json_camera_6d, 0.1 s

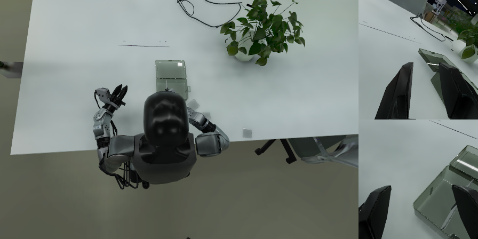R -83 -115 874, -68 -56 47, 72 -64 28, 62. L -254 -148 842, 42 -85 32, 85 25 -46, 27. Camera 926, 16 -26 -95
{"right": {"position": [-0.083, -0.115, 0.874], "rotation": [-0.144, -0.523, -0.840, 0.717, -0.641, 0.276], "gripper": 0.062}, "left": {"position": [-0.254, -0.148, 0.842], "rotation": [-0.305, -0.469, -0.829, 0.855, 0.250, -0.455], "gripper": 0.027}}

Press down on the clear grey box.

{"right": {"position": [-0.086, -0.109, 0.872], "rotation": [-0.196, -0.428, -0.882, 0.600, -0.764, 0.237], "gripper": 0.063}, "left": {"position": [-0.254, -0.148, 0.842], "rotation": [-0.306, -0.470, -0.828, 0.854, 0.248, -0.457], "gripper": 0.026}}
